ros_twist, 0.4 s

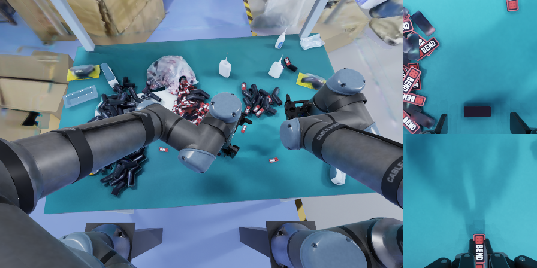R 400 -364 28, 0 1 -100, 100 0 0, 13. L 326 -62 34, -1 0 -100, -54 -84 1, 71. Camera 82 -2 761, 39 0 -92, -1 -100 0

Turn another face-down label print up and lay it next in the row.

right_twist: {linear: {x: 0.001, y: 0.001, z: -0.004}, angular: {x: 0.00, y: 0.00, z: 0.00}}
right_gripper: {position: 0.000}
left_twist: {linear: {x: -0.002, y: -0.001, z: -0.022}, angular: {x: 0.00, y: 0.00, z: 0.00}}
left_gripper: {position: 0.071}
